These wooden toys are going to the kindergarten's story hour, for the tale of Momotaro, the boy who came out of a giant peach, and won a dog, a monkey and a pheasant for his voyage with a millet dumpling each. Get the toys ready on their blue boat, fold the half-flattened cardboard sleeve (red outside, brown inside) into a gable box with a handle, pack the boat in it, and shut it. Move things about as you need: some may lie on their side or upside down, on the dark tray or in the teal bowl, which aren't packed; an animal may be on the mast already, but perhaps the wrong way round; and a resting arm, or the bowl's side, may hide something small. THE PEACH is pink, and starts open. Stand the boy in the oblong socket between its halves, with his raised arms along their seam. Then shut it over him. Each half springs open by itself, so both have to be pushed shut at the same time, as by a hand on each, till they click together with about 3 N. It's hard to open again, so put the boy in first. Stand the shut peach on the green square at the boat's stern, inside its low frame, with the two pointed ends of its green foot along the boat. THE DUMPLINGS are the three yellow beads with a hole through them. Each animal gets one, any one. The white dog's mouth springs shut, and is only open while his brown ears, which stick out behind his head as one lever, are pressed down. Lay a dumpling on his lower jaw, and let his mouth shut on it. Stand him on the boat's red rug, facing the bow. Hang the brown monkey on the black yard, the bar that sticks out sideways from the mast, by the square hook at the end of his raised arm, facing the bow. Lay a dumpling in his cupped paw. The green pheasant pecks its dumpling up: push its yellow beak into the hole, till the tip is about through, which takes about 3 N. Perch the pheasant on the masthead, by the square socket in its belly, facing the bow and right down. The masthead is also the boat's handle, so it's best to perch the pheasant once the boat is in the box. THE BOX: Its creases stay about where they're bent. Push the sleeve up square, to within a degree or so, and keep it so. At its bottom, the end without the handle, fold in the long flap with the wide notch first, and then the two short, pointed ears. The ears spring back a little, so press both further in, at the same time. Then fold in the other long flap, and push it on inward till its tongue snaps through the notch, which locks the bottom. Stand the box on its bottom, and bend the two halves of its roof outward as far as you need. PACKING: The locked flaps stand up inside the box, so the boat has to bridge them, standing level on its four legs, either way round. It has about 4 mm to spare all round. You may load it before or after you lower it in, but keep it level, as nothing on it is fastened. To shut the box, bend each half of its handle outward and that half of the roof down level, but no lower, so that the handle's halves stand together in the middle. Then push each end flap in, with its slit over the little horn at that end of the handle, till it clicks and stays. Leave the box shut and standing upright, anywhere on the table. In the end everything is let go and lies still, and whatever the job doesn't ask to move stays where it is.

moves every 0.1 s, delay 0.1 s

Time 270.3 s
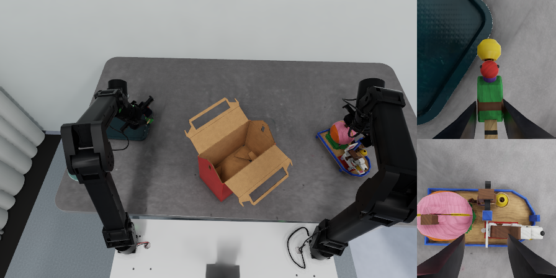C558 R625677362540590517540499408039 L444703398534587534576453544023

R503501499 L504494498511517514490
R503501499 L504494498510517514490
R503501499 L504495498510516514490
R503501499 L505496498509516514490
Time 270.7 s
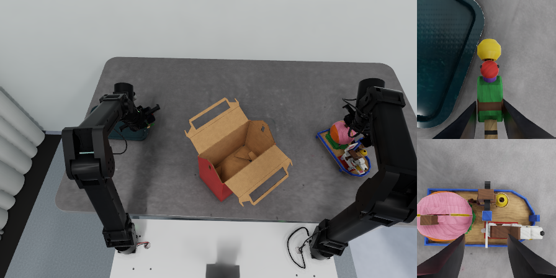C558 R626677362540590516540499408039 L445704395525590536591466524023

R502501499 L505495498509517514490
L505494499509517514490
L504493502507511508490
L504493502506510507490
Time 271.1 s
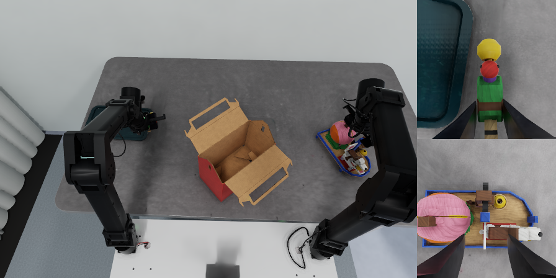C558 R626677362541590516539498408039 L446705393516591537598481505023

L504494500507512509490
L505494500506511508490
L505494501506511509490
L504494501506512510490
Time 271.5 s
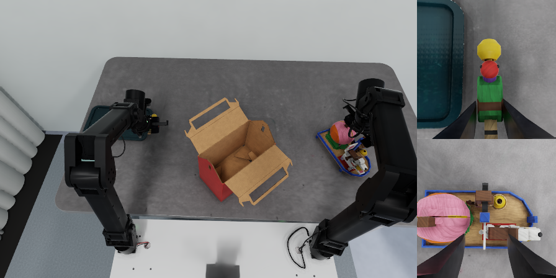C558 R626677362541590516539498408039 L446706391510592539599493493023

L504494501506511508490
L503493503505507503490
L503492505504504500490
L504492506504502499490
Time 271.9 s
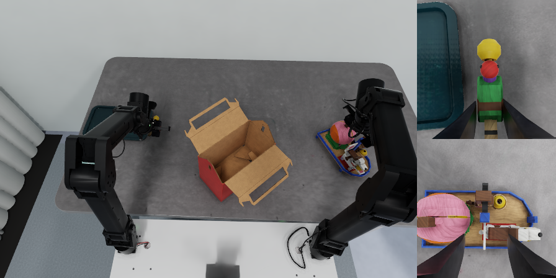C558 R626677362541590516539498408039 L446706390505592540599501484023

L504492506504501498490
L504492505504501498490
L503492505503501498490
L503492505503501498490
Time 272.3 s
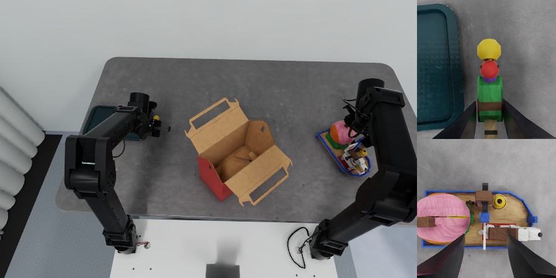C558 R626677362541590516539498408039 L446706390505591540599502484023

L504492505503501497490
L504492505503501497490
L504492505503501498490
L503492505503501498490
L503492505503501498490
L504492505503501497490
R506512503500500500494 L504492505503501497490
R512525506500500500494 L503492505503501498490
R513527508500500500495 L503492505503501498490
R511522509 L503492506503501498490
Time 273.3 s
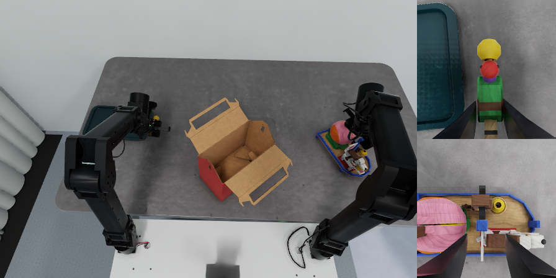C558 R630684362542590514538496408034 L446706390505592540599502484023

R507514507 L503492506503501497490
R504511505 L503492505503501497490
R501505504 L503492505503501498490
R499502502 L504492505503501498490
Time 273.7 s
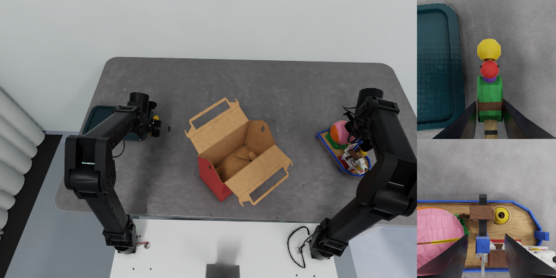C558 R632689364542589514538497408033 L446706390505592540599502484023

R498500502500499501467 L504492505503501498490
R498501501500499502467 L504492505503501497490
R498501501500499502482 L504492505503501497490
R498501500500499501490 L504492505503501498490
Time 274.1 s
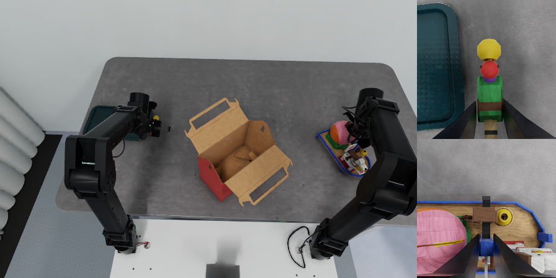C558 R632689364542589515538497408012 L446706390505592540599502484023

R498501499500499501490 L503492505503501498490
R498501500500499501490 L504492505503501498490
R498486499 L504492505503501497490
R498471499 L504492505503501497490
R499475500 L504492505503501498490
R502484504503500499490 L503492506503501498490
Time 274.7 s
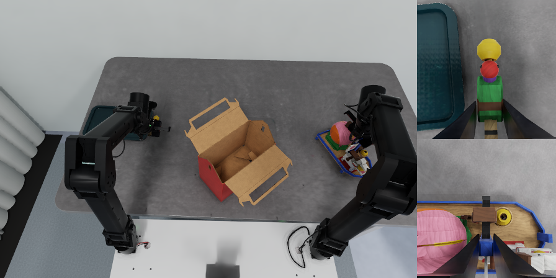C558 R631684363540591512540495408012 L446706390505592540599502484023

R501492504503501499490 L503492505503501498490
R501492504503501499490 L504492505504501497490
R502492505504501499490 L504492506504501497490
R502491506504500499490 L503492506503501498490
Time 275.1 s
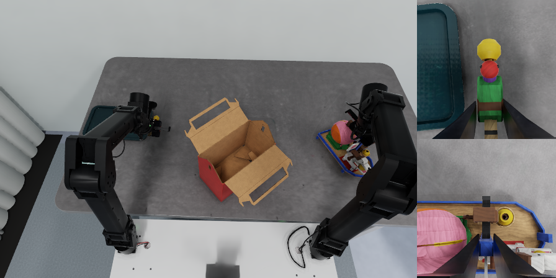C558 R631684363540591511540494408012 L447706390505591540599502484023

R502491506504500499490 L503492506503501498490
R502491506504500499490 L503492505503501498490
R502492506504500499490 L503493505503501497490
R502492506504500499490 L503493505503501497490
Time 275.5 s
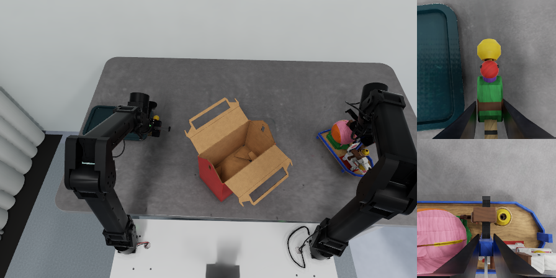C558 R631684363540591511540494408012 L446706390505591540599502484023

R501492506504500499490 L503492505503501498490
R501492506504500499490 L504492505503501498490
R502492506504500499490 L504493505503501498490
R502492506504500499490 L504493505503501497490
R501492506504500499490 L504492505503501497490
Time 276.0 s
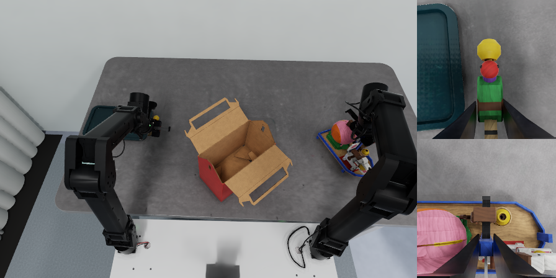C558 R631684363540591511540494408012 L446706390505591540599502484023

R501492506504501499490 L504492505503501498490
R502492506504501499490 L503493505503501498490
R501492506504500499490 L503493505503501498490
R501492506504500499490 L504492505503501497490
R501492506504500499490 L504492505503501497490
R501492506504500499490 L503493505503501498490
R501492506504500499490 L503493505503501498490
R501492506504500499490 L503492505503501498490
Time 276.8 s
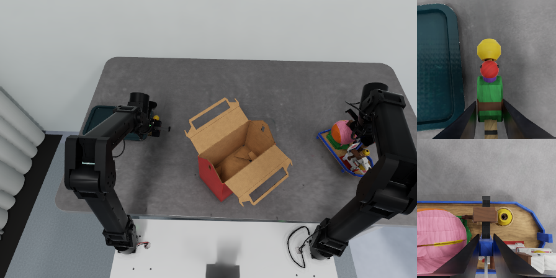C558 R631683363540591512540494408012 L446706390505591540599502484023

R501493505504500499490 L504492505503501497490
R501495504503500499490 L504493505503501497490
R501496502 L503493505503501498490
R500497501 L503492505503501498490
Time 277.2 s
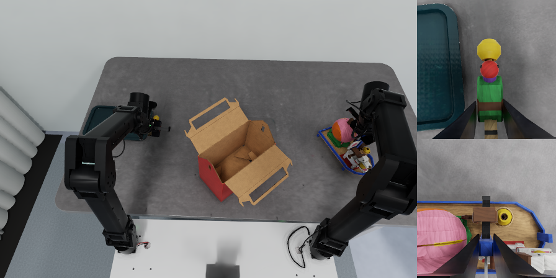C558 R632683364540591513540496408012 L446706390505591540599502484023

R500497501 L503493505503501498490
R500497501 L504493505503501497490
R500497501 L504492505503501497490
R493484498502494499490 L503492505503501498490
R485472495502487499490 L503493505503501498490
R481465493501483499490 L503492505503501498490
R481467492500482499490 L504492505503501497490
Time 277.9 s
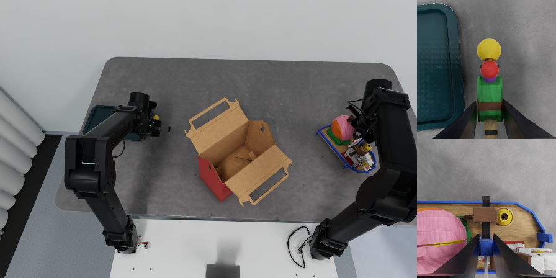C558 R628674362540589521550498414012 L446706390505591540599502484023

R481469491500483499490 L504492505503501497490
R481468490500483499490 L503493505503501498490
R481467491500482499490 L503493505503501498490
R481467492500482499490 L503493505503501498490
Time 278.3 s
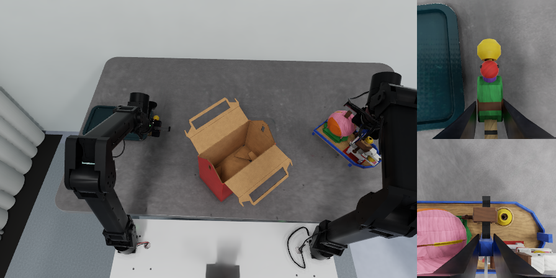C558 R622661359536588530567497426012 L446706390505591540599502484023

R480471491500482499490 L504493505503501497490
R480474490501482500490 L504492505503501497490
R479478488501482500490 L503493505503501498490
R479480489501481500490 L503493505503501498490
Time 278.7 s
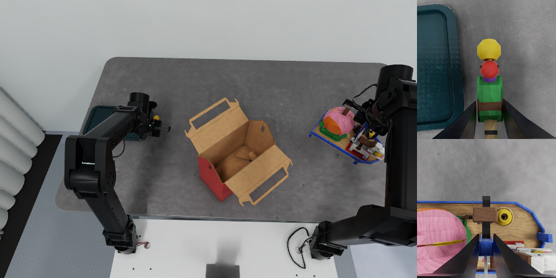C558 R616650354530588538581497442012 L447706390505591540599502484023

R479483488501481500490 L502493505503501498490
R478486488501481500490 L503493505503501498490
R477488488502481501490 L503493505503501498490
R477489488502481501490 L503493504503501498490
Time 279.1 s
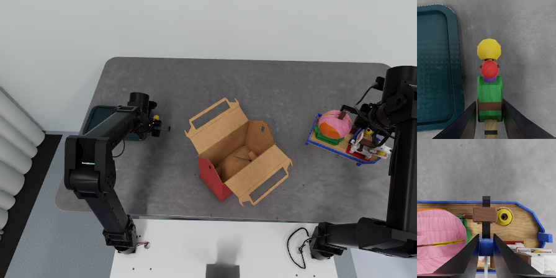C558 R610644348523587544592496461012 L446706390505591541599502484023

R475490489502481501490 L503494504503501498490
R473491490502481501490 L503494504503501498490
R469493492502481502490 L503495503
R466494493502481502490 L503495503
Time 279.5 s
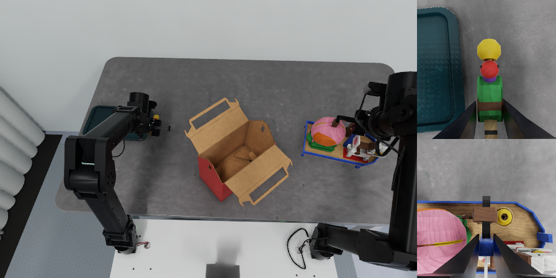C558 R602640343514586549598495482012 L447706390505591541599502484023

R461496494501481503490 L503495503
R459497495501481503490 L503495503
R457498495501482503490 L503495503
R457498495501483503490 L503495503
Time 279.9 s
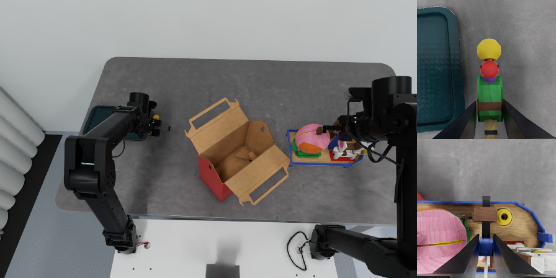C558 R588639341501586551600495506012 L447706390505591541599502484023

R459499494500484503490 L503495503
R461499492500484502490 L502496503
R462499490500484502490 L501498502
R463499488500484502490 L500498501
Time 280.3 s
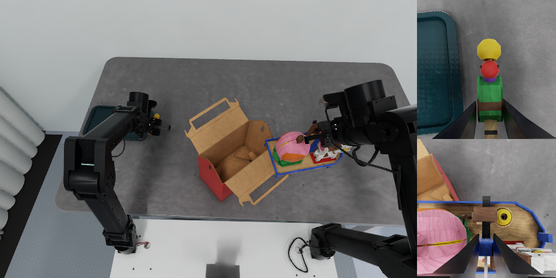C558 R574639338490586550596495528012 L447705391507590543599501483023

R464499486500484503490 L500498501
R464499484500484503490 L500498501
R467499484500485502490
R472500486499488502490 L501499501
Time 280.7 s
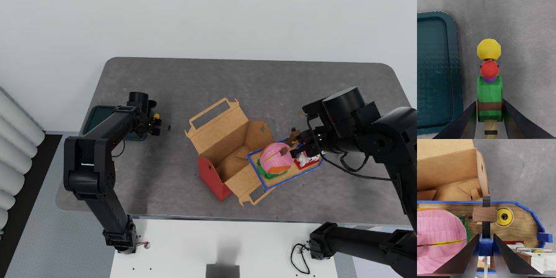C558 R562638332479586547588496548012 L447705391507590543599501483023

R477500489499491502490
R485500495500495502490
R487500496500495502490
R487500496500495502490
